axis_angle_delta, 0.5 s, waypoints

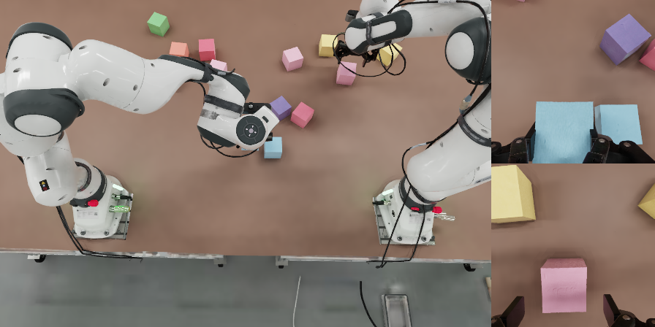R 504 -374 91, -1 -1 -100, -14 -99 1, 86. L 173 4 121, 37 0 -93, 0 -100 0, 53. Camera -311 4 1156, 35 1 -94, 2 -100 -1

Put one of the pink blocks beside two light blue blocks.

right position: -0.1 0.0 -4.7; rotation: 0.91 -0.39 0.15 0.6; gripper: 8.2
left position: 0.2 -0.4 -6.8; rotation: -0.15 0.44 0.89 0.5; gripper: 4.0
